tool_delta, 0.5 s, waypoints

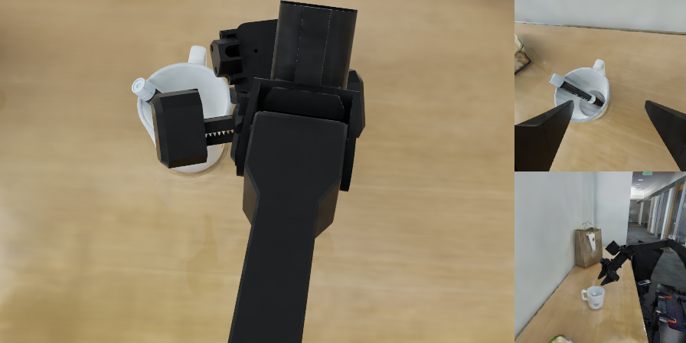R -16 646 397, -29 72 63, 95 15 26, 86. Camera 768, 0 89 45, 100 0 0

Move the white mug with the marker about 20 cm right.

R503500519499501499459
